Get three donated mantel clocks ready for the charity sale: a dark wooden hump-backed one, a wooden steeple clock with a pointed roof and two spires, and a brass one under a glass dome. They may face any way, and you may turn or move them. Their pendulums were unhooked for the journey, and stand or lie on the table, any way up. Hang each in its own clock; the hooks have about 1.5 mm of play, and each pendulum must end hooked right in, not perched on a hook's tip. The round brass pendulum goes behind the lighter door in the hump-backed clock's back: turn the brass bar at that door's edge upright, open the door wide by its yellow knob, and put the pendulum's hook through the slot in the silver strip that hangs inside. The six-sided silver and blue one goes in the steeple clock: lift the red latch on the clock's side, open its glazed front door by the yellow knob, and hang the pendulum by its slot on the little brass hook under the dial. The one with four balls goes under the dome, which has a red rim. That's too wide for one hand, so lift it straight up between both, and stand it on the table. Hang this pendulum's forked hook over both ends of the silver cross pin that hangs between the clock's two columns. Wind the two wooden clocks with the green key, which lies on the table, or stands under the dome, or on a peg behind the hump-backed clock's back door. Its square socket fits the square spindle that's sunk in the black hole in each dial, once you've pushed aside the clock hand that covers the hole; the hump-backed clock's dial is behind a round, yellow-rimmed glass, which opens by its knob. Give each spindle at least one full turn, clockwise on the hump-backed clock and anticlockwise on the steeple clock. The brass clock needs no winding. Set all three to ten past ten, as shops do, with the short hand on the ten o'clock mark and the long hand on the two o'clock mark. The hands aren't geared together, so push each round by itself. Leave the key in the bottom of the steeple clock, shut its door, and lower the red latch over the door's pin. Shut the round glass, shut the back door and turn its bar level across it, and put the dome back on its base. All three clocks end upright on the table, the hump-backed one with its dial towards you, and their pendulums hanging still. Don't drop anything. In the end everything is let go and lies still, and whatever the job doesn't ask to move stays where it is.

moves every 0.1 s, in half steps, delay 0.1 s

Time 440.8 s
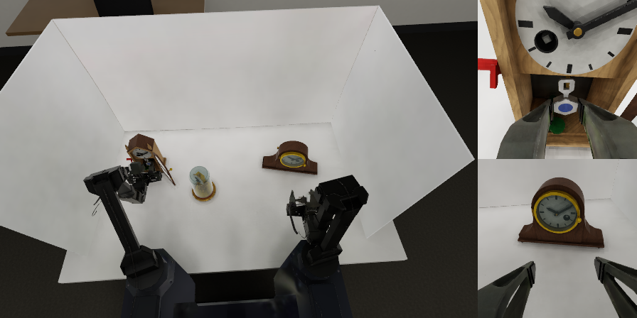C558 R556733363495533594600497506066 L389760410497525597600496504027

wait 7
L499500496
L499500494
L499498492
L498500490
L498502486
L497502482
L497502480
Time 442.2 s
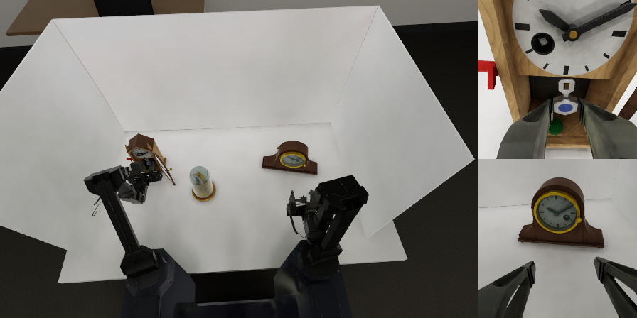C558 R556733363495533594600497506066 L390759410497523597600496504027

L495502481
L493502485
L492500487
L490500489
L491500491
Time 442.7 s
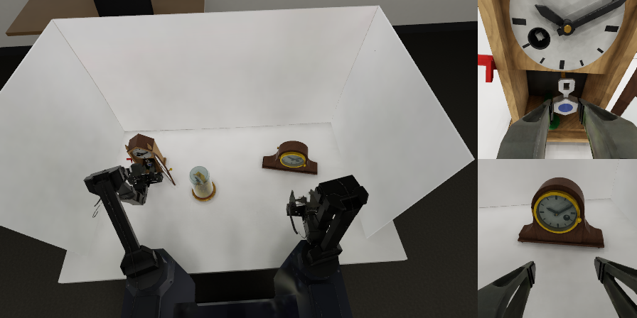C558 R556733363495533594600497506066 L391760408498524597600495503027

L491500491
L491500491
L491498491
L491496495
L494496499
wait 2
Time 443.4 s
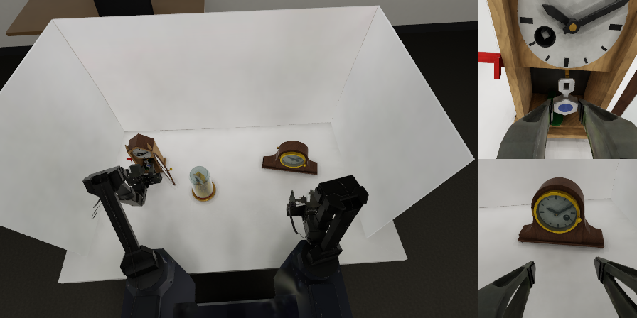C558 R556733363495533594600497506066 L390760407497524597600496504027

hold
L505500503498502490490
L509500507499502480490
L507500505499500482490
L501496508501500492490
L497496509
L498494511
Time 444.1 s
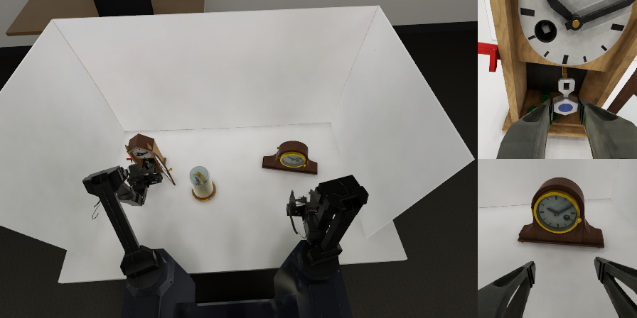C558 R556733363495533594600497506066 L392760407500526597599487503027

L498494512
L498496511
L499496508
L499496508
L499496508
